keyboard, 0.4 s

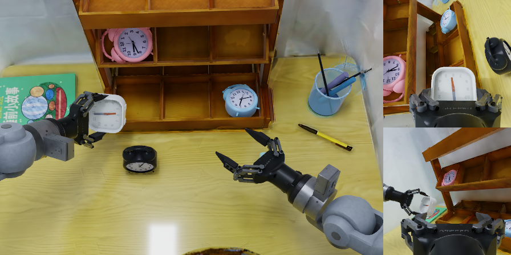R 86 953 454, -73 14 67, 67 30 68, 101. L -202 1018 556, 49 62 61, -8 73 -68, 87. Camera 1167, 0 89 45, 100 0 0

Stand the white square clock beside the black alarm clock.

L> a8 f5 s14 i7 e9 j12 x41
